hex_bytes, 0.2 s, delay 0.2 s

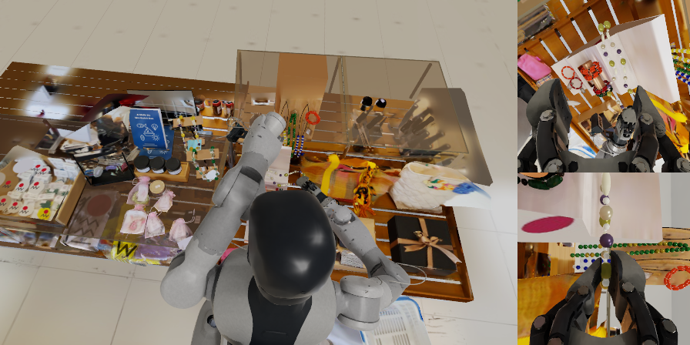R 213 1220 718, -67 0 74, 0 -100 0, 6. L 6 1029 720, -19 95 26, 55 -11 83, 74. Camera 1491, 2 85 53, 100 -2 0

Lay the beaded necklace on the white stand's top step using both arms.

7FB7B2803803804806FFF800800800800800800682
